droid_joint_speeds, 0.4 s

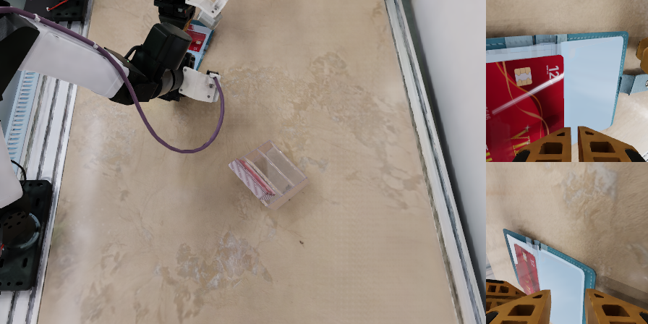R joints 44 109 49 13 -19 73, 281 42 30, 25 68 -69, -26 -64 -73, 21. L joints -22 103 61 -47 26 -6, 256 125 39, -15 -40 -90, -26 -86 43, 0. Camera 382 -537 753, 2 44 -90, 100 -3 1

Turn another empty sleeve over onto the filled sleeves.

[0.00, 0.00, -0.01, 0.00, 0.00, 0.00, 0.78, 0.00, -0.01, 0.00, 0.01, 0.00, 0.00, 1.00]
